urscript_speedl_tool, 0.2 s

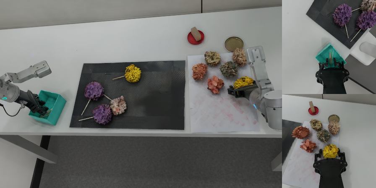R 177 826 419, -12 74 66, 99 0 17, 66. L -517 796 397, 17 98 12, 56 0 -83, 23. Camera 853, -17 88 45, 98 19 0

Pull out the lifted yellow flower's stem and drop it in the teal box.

speedl(in_tool([0.018, 0.000, -0.037, 0.00, 0.03, -0.02]), a=5) # right
rq_move(0) # right
speedl(in_tool([0.011, 0.000, -0.040, 0.00, 0.00, 0.00]), a=5) # left
rq_move(155) # left
